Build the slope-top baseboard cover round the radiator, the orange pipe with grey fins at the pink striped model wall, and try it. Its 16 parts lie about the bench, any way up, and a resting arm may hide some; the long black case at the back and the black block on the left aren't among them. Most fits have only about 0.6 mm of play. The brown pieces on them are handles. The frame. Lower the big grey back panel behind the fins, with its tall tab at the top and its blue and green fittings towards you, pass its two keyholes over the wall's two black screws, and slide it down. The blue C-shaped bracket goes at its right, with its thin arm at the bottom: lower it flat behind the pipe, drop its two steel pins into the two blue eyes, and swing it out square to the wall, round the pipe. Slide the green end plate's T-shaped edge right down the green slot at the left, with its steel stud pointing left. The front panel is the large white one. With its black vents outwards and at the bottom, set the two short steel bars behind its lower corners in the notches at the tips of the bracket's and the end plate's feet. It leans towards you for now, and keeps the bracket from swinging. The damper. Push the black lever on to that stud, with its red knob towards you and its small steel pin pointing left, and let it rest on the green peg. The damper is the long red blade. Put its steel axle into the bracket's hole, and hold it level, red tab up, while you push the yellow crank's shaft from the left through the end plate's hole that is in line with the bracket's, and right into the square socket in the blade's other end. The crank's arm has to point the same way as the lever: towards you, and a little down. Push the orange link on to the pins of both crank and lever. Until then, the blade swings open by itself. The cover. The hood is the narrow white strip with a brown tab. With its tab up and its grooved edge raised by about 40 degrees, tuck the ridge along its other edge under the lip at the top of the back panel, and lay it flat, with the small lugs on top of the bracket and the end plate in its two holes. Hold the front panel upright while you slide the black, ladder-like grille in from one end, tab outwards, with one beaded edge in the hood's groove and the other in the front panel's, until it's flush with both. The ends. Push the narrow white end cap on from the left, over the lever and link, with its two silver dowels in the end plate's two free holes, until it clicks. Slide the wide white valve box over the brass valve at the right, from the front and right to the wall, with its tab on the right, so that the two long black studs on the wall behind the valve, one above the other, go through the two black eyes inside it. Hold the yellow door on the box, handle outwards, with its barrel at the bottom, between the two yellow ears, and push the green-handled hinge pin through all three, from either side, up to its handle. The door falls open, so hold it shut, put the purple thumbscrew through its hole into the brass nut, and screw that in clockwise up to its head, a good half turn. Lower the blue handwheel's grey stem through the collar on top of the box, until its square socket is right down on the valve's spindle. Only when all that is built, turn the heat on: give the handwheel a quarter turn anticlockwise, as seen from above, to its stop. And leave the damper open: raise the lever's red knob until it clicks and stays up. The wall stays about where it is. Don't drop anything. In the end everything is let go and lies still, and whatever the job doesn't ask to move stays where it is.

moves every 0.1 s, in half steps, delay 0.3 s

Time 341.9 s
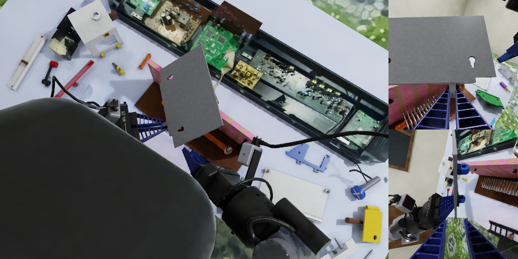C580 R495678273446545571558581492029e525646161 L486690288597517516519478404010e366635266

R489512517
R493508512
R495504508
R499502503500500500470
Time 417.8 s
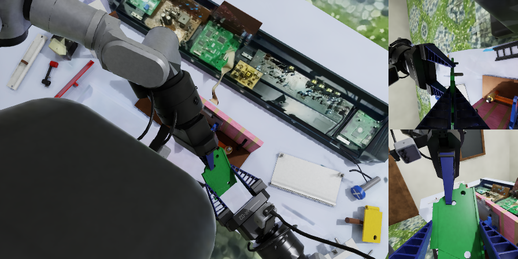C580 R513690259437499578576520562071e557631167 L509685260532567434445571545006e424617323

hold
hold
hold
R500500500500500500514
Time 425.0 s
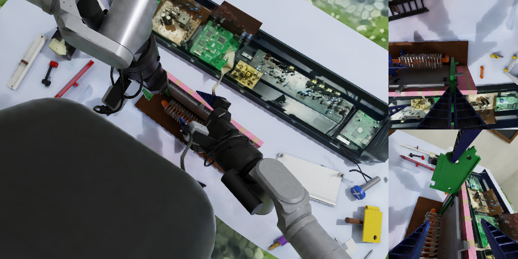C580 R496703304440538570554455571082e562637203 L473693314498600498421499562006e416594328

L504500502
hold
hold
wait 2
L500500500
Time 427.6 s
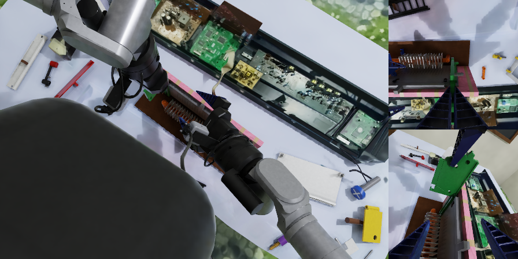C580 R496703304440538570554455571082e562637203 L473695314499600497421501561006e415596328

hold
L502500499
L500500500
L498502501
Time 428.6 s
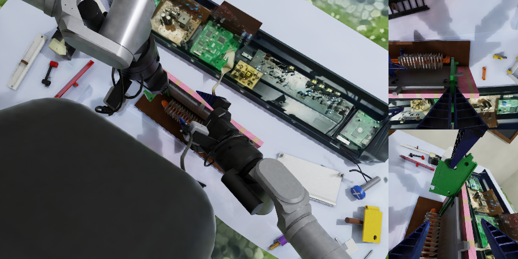C580 R496703304440538570554455571082e562637203 L473696314499600497421501561006e415596328

L503502498
L502500496
L501500497
L498502501
hold
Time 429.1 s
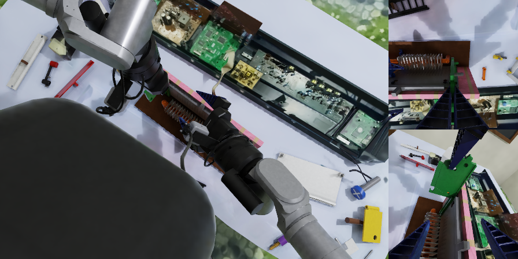C580 R496703304440538570554455571082e562637203 L473697314499600497421501561006e416597328

hold
hold
hold
hold
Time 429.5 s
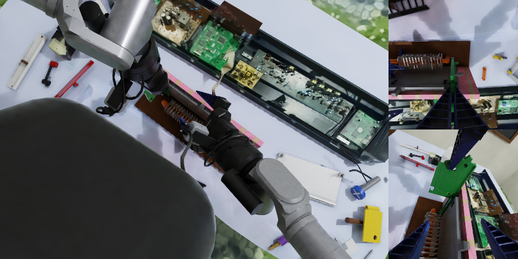C580 R496703304440538570554455571082e562637203 L473697314499600497421501561006e416597328

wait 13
L500508500
L500516500
L500520500
L500520500
L500520500
L500520500
L500520500
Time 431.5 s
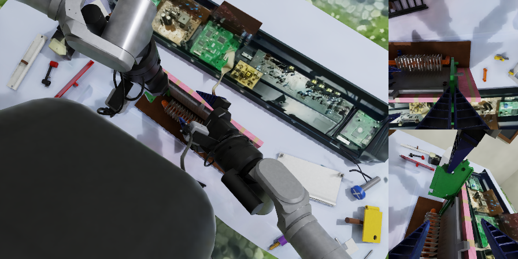C580 R496703304440538570554455571082e562637203 L473700314499600497421501561006e416599328

L500522500
L500522500
L499520498
L499520498
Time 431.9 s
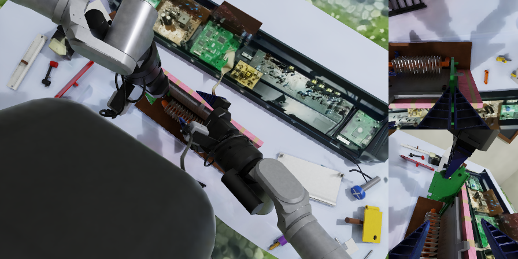C580 R496703304440538570554455571082e562637203 L473704314499600497421501561006e417601328

L500520500
L500520500
L500520500
L499522498
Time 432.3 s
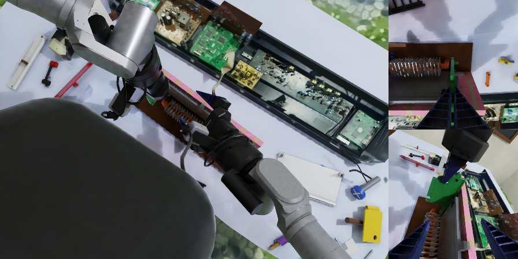C580 R496703304440538570554455571082e562637203 L473708314499600497421501561006e417603327

L499522498
L500522500
L500520500
L499520498
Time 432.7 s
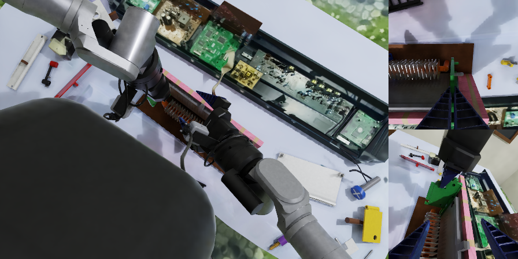C580 R496703304440538570554455571082e562637203 L473712314499600497421501561006e418606327

L499522498
L499522498
L500520500
L500520500
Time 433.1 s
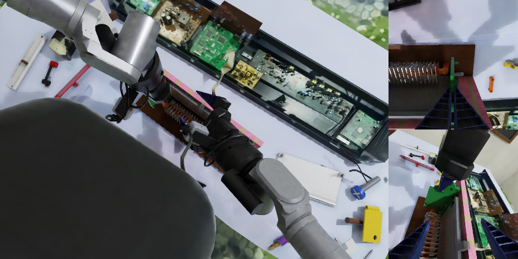C580 R496703304440538570554455571082e562637203 L473716314499600497421501561006e419608326

L499516498
L499514498
L499508498
L499508498
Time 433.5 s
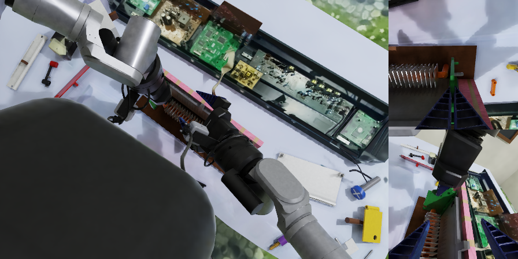C580 R496703304440538570554455571082e562637203 L473720314499600497421501561006e420610326

L500510500
L497514499
L497512499
L499506498
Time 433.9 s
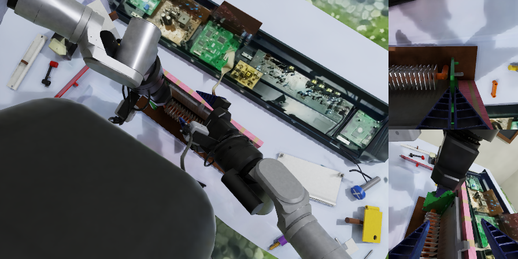C580 R496703304440538570554455571082e562637203 L473721314499600497421501561006e420611326

hold
hold
hold
hold
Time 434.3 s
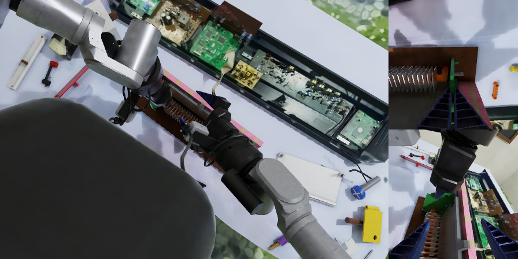C580 R496703304440538570554455571082e562637203 L473722314499600497421501561006e420612325

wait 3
L498502501500500500515
L498502501500500500515
L497502499501500502512
L498502501
hold
hold
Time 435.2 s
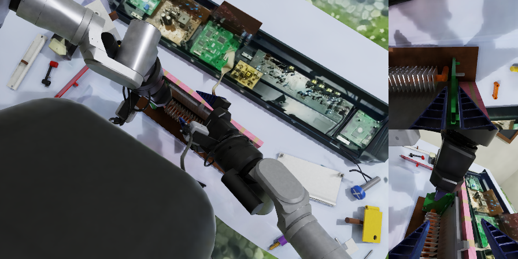C580 R496703304440538570554455571082e562637203 L473722314499600497421501561020e421612325

hold
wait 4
R540482474500500500460 L500472500
R580464448500500500460 L500442500
R603476435492500495460 L516424518
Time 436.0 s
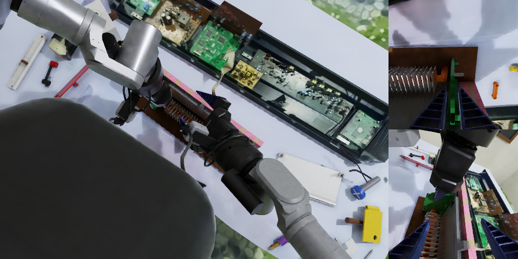C580 R496703304440538570554455571082e564635201 L473723314499600497421501561020e420611326

R598488431488498493473 L526422533
R603502431477496484486 L545418562
R604510432467496479500 L556416578
R602516433468494476500 L539448556
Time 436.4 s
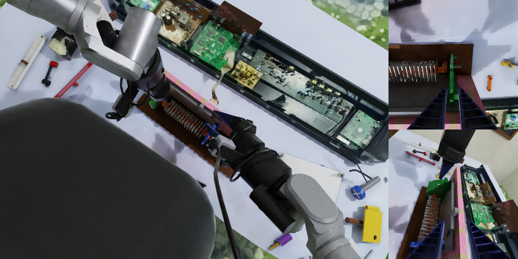C580 R515699291440543568552457574026e571623194 L475709317498600497421500561020e420604327

R603522431469494477500 L513484520
R603530431470496479500
R608534432471496478500
R607540433470496479500
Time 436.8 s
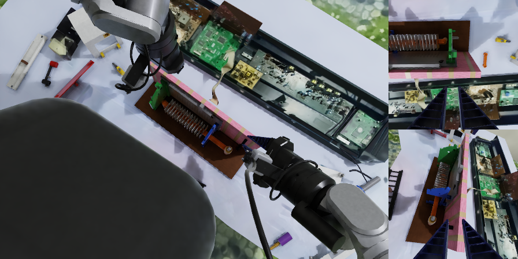C580 R536702276446566553544469584023e579604195 L482699327499600498421500561020e422598328

R608544435472498480500
R604550437472496480500e499506510
R602556436471496481500
R598560441474498481500
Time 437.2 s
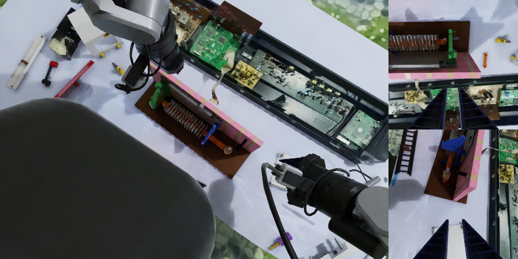C580 R558711261456583536538481590023e580596198 L482699327499600497421500561020e422598328

R596566438472498480500
R567582456479498485500
R539598475485498488500e475592528
R515564486491500494500e482564509
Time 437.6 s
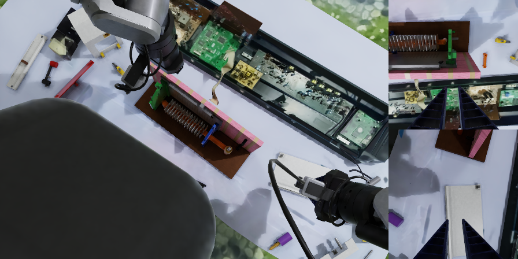C580 R578723248468593516534496594023e579602203 L481699327499600498421500561020e422598328

R505518497
R505498504
hold
hold
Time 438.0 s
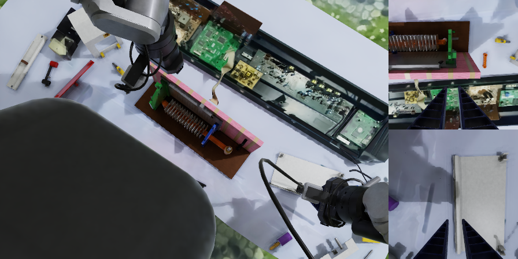C580 R582736244472596509533501594023e576612207 L481699327499600498421500561020e422598328

R495516503
R490532507
R485538507503500501500
R493532507
R495526503
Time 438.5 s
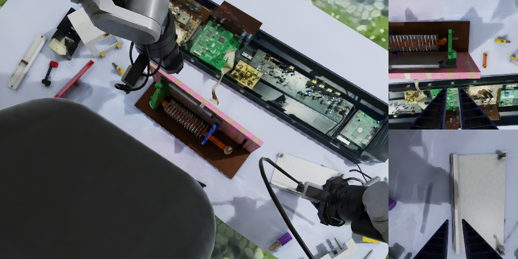C580 R581739245472596509533501594023e575614208 L481699327499600497421500561020e422598328

R496520505
R497514502
R498508501
R499504503500500500477
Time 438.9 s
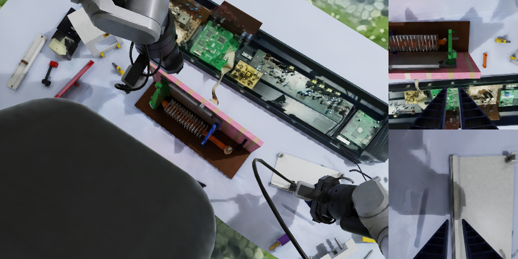C580 R580744246472595510533500594023e573619209 L481699327499600497421500561020e422598328

R499502503500500500477
R499500503500500500489
R499500503500500500489
R499502503500500500489
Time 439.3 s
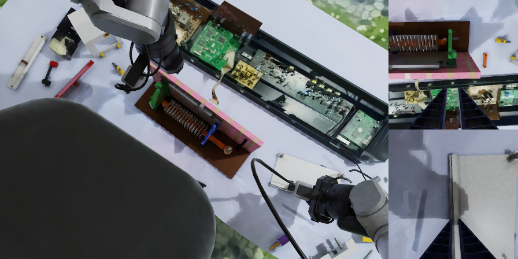C580 R579745246472595510533500594012e572621210 L481699327499600497421500561020e422598328

hold
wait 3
R498472501 L512452482490488495517
R498442501 L525402465480476491517
R474420481500518519490 L544388454476472489509
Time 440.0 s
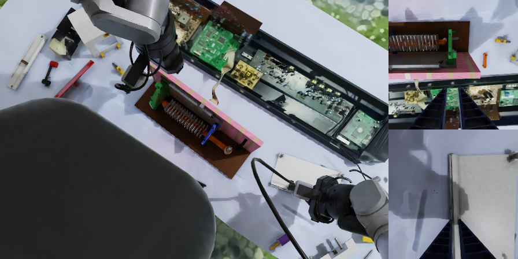C580 R579745246472595510533500594012e573618209 L481699327499600497421500561020e421597328

R442412462498536537490 L547396441472472490500
R429408460492544546490 L554412429466470491500
R422406475488544548490 L561424422464468492500
R417408494487540549490 L568446413458468494500
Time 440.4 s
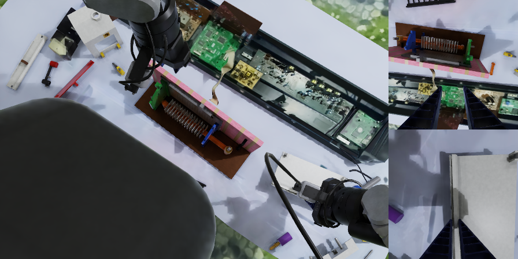C580 R574730241461591513546506589012e577609203 L488679316507597479411516543036e420592329

R417410504484536549490 L572458405453468494500
R415412524481532548490 L573476403458474498500
R416414533480530546490 L575486399466480499500
R417418549481526544490e501502504 L543496441480490499500
